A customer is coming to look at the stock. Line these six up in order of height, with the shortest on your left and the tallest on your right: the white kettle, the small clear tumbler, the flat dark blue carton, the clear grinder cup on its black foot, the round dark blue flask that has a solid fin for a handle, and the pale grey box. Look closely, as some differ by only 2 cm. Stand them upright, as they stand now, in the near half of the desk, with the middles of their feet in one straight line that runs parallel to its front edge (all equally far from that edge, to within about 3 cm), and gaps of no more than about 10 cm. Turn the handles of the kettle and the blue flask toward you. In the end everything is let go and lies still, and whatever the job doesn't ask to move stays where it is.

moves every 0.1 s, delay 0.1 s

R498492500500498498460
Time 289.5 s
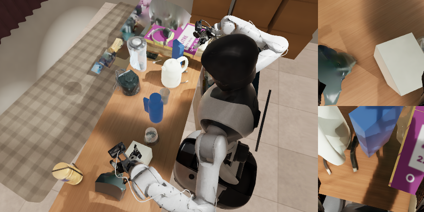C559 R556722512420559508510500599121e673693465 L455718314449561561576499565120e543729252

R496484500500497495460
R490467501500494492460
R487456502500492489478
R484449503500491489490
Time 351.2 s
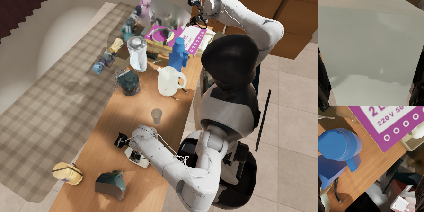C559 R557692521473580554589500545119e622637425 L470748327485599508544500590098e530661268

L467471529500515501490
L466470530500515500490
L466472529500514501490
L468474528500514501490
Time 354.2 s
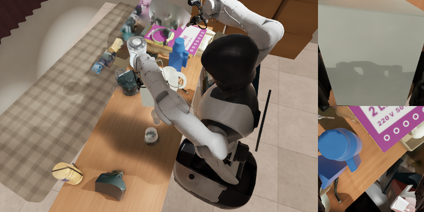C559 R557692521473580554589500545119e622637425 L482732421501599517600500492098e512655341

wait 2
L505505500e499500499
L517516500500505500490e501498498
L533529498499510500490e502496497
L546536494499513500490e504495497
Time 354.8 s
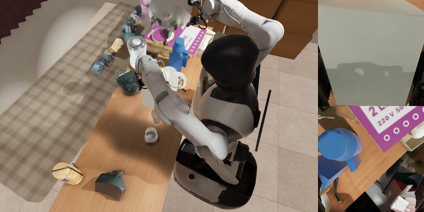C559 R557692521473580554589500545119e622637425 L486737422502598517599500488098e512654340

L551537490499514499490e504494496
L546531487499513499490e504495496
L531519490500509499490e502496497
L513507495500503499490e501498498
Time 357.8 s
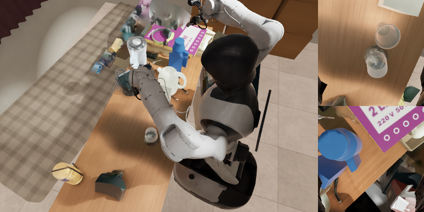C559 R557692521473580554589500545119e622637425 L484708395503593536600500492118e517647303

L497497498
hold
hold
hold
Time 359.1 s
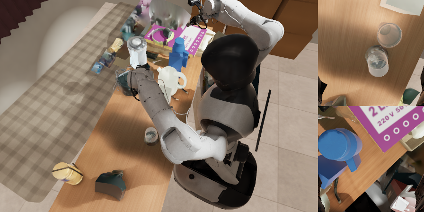C559 R557692521473580554589500545119e622637425 L483707394503593538600500493118e517647301

done
